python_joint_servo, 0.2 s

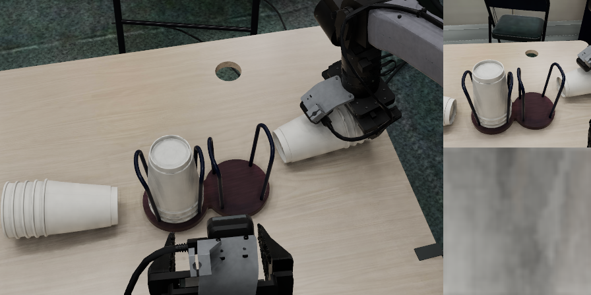R joints 10 129 108 -68 12 -92, 435 -263 53, 4 -21 -98, 98 22 -1, 94. L joints -92 83 70 -65 -73 -78, 156 38 262, 95 -10 -28, -10 -100 0, 94. Camera -94 82 819, 55 -11 -83, -19 -98 0
right.servo_j([0.183, 2.244, 1.878, -1.195, 0.215, -1.613])
right.gripper.move(0.094)
left.servo_j([-1.604, 1.453, 1.220, -1.129, -1.278, -1.356])
left.gripper.move(0.094)

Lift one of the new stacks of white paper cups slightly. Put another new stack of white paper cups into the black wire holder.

right.servo_j([0.176, 2.238, 1.869, -1.186, 0.210, -1.611])
